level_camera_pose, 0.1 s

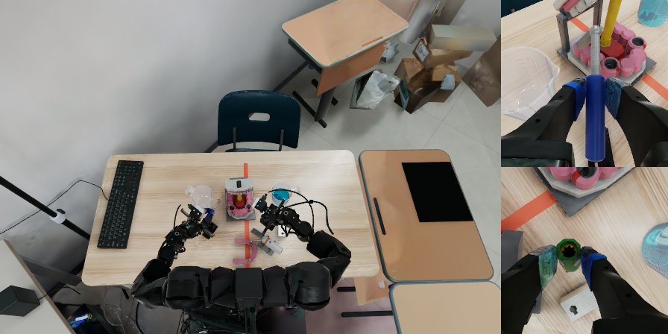R 69 1200 434, -37 87 33, 53 -9 84, 19. L -142 1168 444, 57 41 71, 78 0 -63, 16. Camera 1295, 1 87 49, 100 -1 0
R517800358463587533553491584019 L464792361557541571578500437016

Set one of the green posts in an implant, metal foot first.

R511798361455580539557492582000 L464792361557541571578500437000
